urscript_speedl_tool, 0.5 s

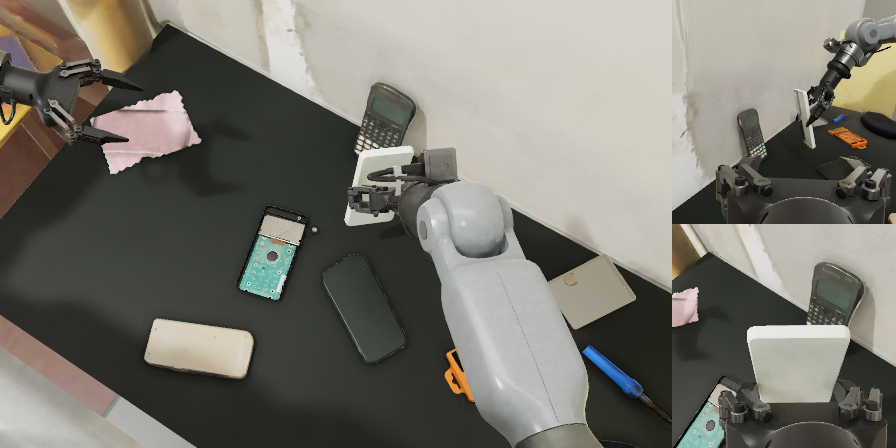R 61 968 448, -29 80 52, 95 20 22, 81. L -290 863 515, 95 27 -13, -11 -9 -99, 89. Camera 1117, 0 93 37, 100 0 0

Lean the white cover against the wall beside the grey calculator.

speedl(in_tool([0.009, 0.103, 0.037, -0.49, -0.04, 0.49]), a=5) # right
rq_move(76) # right
speedl(in_tool([-0.002, 0.000, 0.000, 0.00, 0.00, 0.00]), a=5) # left
rq_move(0) # left
